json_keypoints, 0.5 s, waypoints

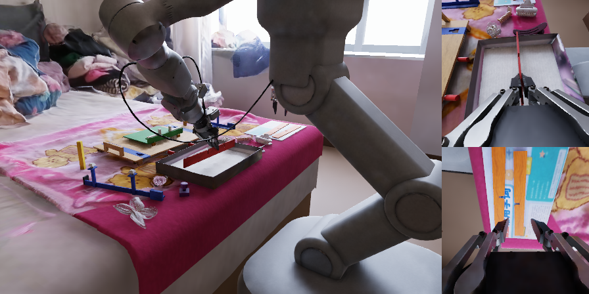R 320 -453 77, 1 0 -100, 99 12 1, 50. L 283 55 53, 6 -61 -79, -100 -9 0, 4. Camera -461 948 466, 59 -73 -33, -78 -63 0
{"right": {"points": [319.7, -453.1, 196.5, 286.0, -457.1, 76.3, 355.0, -448.5, 76.8]}, "left": {"points": [275.8, 128.5, 148.1, 271.2, 54.3, 53.1, 294.9, 56.6, 53.2]}}

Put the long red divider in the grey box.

{"right": {"points": [319.6, -452.9, 196.5, 285.5, -457.1, 76.3, 355.4, -448.4, 76.8]}, "left": {"points": [274.5, 132.3, 126.2, 271.8, 55.0, 33.9, 291.7, 56.9, 33.9]}}
